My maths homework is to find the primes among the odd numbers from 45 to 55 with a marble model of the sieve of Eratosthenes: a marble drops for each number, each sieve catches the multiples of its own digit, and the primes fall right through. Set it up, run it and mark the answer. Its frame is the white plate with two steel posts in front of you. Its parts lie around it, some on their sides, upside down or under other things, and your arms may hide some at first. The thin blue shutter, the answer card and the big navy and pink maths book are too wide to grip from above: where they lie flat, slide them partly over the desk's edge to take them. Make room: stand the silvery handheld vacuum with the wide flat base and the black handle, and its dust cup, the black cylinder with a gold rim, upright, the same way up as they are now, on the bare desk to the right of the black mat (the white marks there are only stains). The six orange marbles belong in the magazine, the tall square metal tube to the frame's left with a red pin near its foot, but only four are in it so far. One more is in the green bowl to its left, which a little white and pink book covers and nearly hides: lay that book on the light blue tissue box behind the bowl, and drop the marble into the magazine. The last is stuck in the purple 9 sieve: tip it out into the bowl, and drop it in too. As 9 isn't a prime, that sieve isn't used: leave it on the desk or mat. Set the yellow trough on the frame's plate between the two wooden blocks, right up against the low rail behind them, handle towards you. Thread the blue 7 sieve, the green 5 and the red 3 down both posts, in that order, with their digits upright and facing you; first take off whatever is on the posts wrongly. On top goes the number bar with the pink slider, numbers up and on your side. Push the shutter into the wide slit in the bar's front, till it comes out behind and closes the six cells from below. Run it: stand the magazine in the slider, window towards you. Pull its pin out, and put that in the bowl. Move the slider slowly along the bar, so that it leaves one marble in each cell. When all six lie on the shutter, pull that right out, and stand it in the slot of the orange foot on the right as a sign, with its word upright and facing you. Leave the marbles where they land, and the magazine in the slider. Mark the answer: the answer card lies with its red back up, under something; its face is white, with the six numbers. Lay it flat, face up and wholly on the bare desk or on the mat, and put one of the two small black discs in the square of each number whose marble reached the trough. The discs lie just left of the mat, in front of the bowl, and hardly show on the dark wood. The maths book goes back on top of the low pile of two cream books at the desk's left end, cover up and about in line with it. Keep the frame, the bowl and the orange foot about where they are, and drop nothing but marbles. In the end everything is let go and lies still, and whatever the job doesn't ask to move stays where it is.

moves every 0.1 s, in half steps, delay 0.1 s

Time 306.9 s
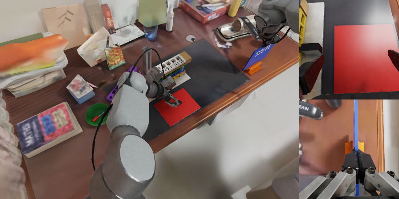C559 R635666422541587528555501416005e636567322 L529693370557576530554492416092e483597265

R500520496
R499520497
R499512497
R501512498
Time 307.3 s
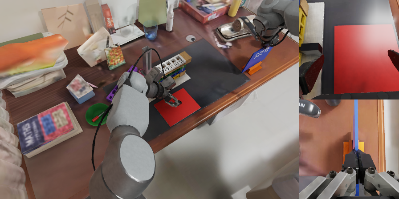C559 R635669422541587527555500416005e637568323 L529693370557576530554492416092e483597265

R501514498
R501518498
R501516498
R501510498
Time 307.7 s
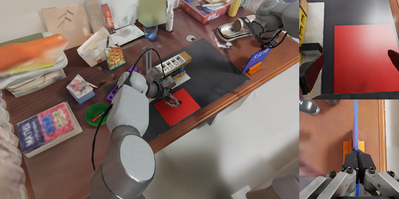C559 R635672422541587527555500416005e637569324 L529693370557576530554492416092e483597265

R501504498
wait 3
R501502498500500500531 L497528501
R501502498500500500531 L497554501
R489474489500500500525 L494554498
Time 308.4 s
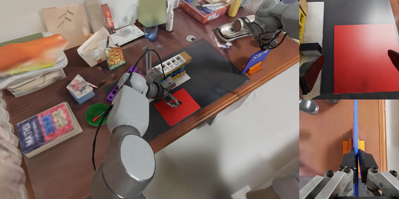C559 R635672422541587527555500416018e637569324 L529696370558576530554492416092e483598266

R476446484500500500508 L492536499
R472446489 L492516503
R473448487 L495514502
R473442481 L495514502
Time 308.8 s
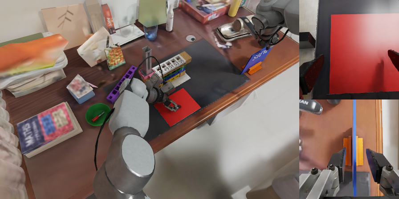C559 R632665419542587527555500416034e636565321 L529702370558576530554492416092e483602267

R471448487 L493514502
R484474496 L500508489
R498496499 L509506476
L516506465
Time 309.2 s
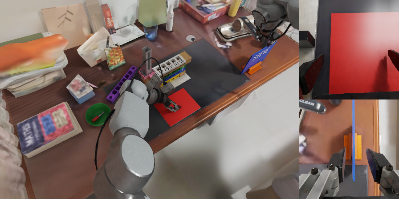C559 R628657417542587527555500416034e635562318 L529703370557576531555493417092e483603267

L519506462
L519506462
L520506460
L520506460
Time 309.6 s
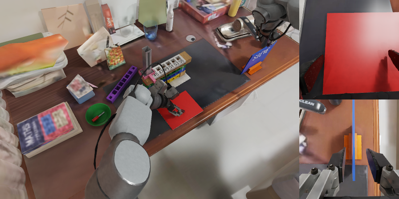C559 R628657417541587527555500416034e635562318 L533703364557576531555493417093e481600263

L518506460
Re509502504 L517506462
Re509504504 L519506462
L512506475e489502485
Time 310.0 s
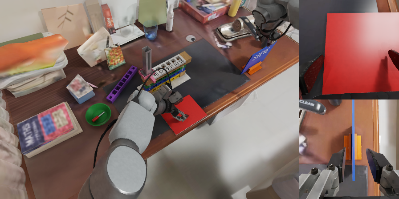C559 R628657417542587527555500416034e636562318 L537703358557576531555493417093e479597259

L510506474e489504485
L512506475
L513506473
L508506479
